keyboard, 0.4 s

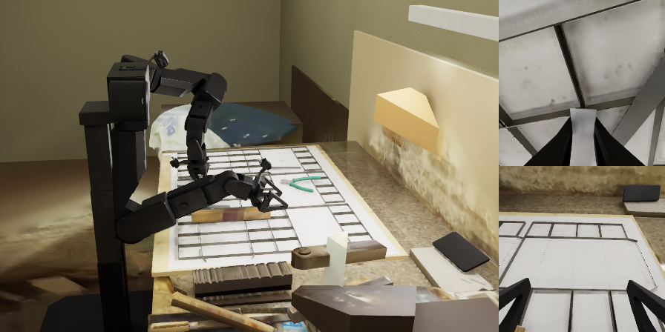R 97 673 1546, 92 37 10, 12 -2 -99, 100. L -182 774 1925, 9 100 0, 12 -1 99, 21. Camera 781, 0 34 94, 100 0 0

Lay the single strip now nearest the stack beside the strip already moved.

R> x1 L> d21 r34 w17 q1 x21
